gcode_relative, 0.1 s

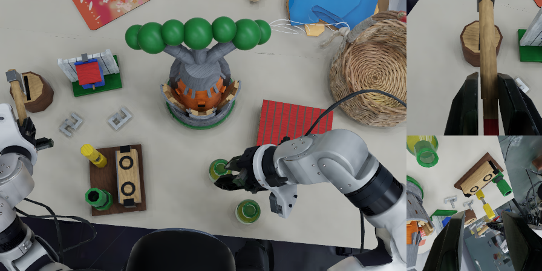R 214 -39 189, -5 64 -77, -79 45 42, 32. L 297 334 118, 73 26 -63, 35 -94 1, 14. Camera 96 -14 917, 24 2 -97, 7 -100 0

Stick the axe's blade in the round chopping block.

T1 G91 G1 X0.0 Y0.0 Z0.0 A0.0 B0.0 C0.0 S33.0
T2 G91 G1 X2.2 Y3.5 Z1.5 A-0.6 B2.3 C-0.9 S0.1
